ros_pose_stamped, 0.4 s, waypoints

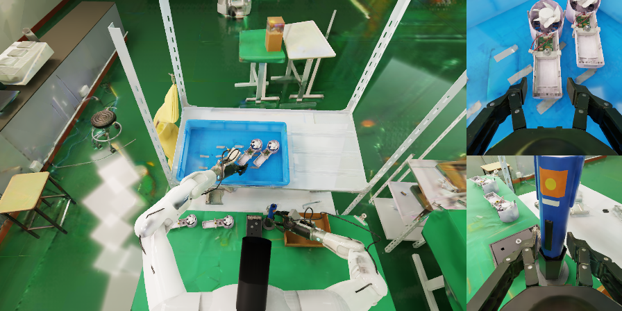R 495 -169 110, 56 74 -37, 80 -60 0, 44. L 707 -13 311, 68 -50 -53, -64 -76 -10, 59. Camera -78 49 1335, 63 -1 -78, -1 -100 1
right_pose: {position: {x: 0.4949, y: -0.1688, z: 0.1103}, orientation: {x: -0.739, y: -0.370, z: -0.504, w: 0.250}}
right_gripper: {position: 0.0439}
left_pose: {position: {x: 0.7067, y: -0.0132, z: 0.3113}, orientation: {x: 0.815, y: -0.320, z: 0.466, w: 0.125}}
left_gripper: {position: 0.0592}

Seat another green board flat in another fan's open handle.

right_pose: {position: {x: 0.4912, y: -0.1742, z: 0.1094}, orientation: {x: -0.740, y: -0.371, z: -0.503, w: 0.250}}
right_gripper: {position: 0.0454}
left_pose: {position: {x: 0.7030, y: -0.0106, z: 0.3225}, orientation: {x: 0.816, y: -0.320, z: 0.465, w: 0.125}}
left_gripper: {position: 0.0596}
